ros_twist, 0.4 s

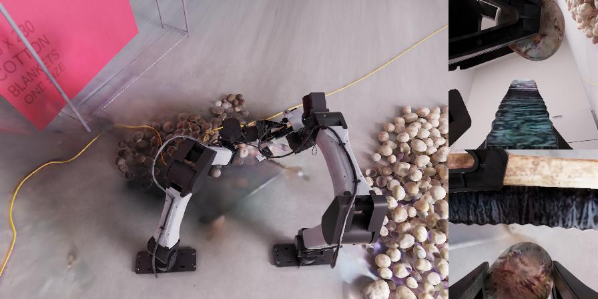R 325 -230 198, 39 3 -92, 40 -91 14, 45. L 379 -187 213, 5 -98 17, 37 -14 -92, 23. Camera -166 25 929, 55 0 -84, -4 -100 -2

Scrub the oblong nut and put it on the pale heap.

right_twist: {linear: {x: 0.001, y: 0.006, z: 0.002}, angular: {x: 0.01, y: 0.00, z: 0.00}}
right_gripper: {position: 0.000}
left_twist: {linear: {x: -0.001, y: -0.001, z: -0.001}, angular: {x: 0.00, y: 0.00, z: 0.00}}
left_gripper: {position: 0.000}
